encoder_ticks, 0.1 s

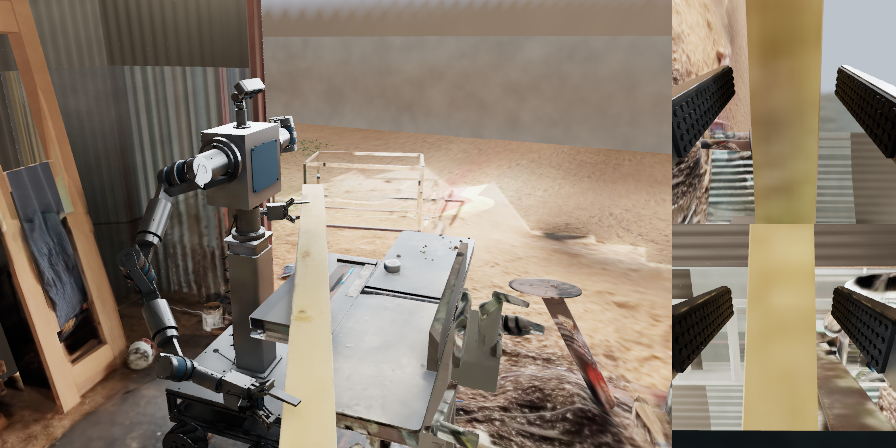R joints 109 -37 -115 -34 26 -38 127, 576 -803 17, 98 -18 1, 1 0 -100, 71. L joints -9 -92 97 -91 -34 -86 -78, -2 616 19, 82 57 -1, 1 0 100, 71. Camera 992 -1672 847, -32 88 -34, 94 34 0
3291,1625,736,1662,2343,1612,3498,71,1951,1007,3153,1016,1661,1071,1156,71

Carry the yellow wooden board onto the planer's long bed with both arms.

3302,1623,731,1671,2338,1608,3502,70,1950,1009,3151,1012,1659,1077,1158,70
